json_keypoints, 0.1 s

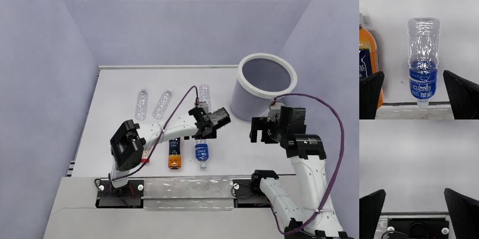R 186 -304 186, 63 1 -78, 1 -100 0, 86. L 219 -47 121, 49 0 -87, 3 -100 2, 86. Camera -113 42 851, 49 0 -87, -1 -100 0
{"right": {"points": [110.5, -305.0, 279.0, 185.6, -251.0, 186.0, 186.9, -356.9, 185.9]}, "left": {"points": [159.5, -46.5, 225.0, 220.0, -99.7, 121.6, 217.0, 5.9, 119.4]}}

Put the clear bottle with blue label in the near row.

{"right": {"points": [110.7, -305.0, 279.1, 185.8, -250.9, 186.1, 187.1, -357.0, 186.0]}, "left": {"points": [192.0, 20.2, 271.5, 248.3, -33.4, 165.8, 246.8, 72.4, 164.3]}}
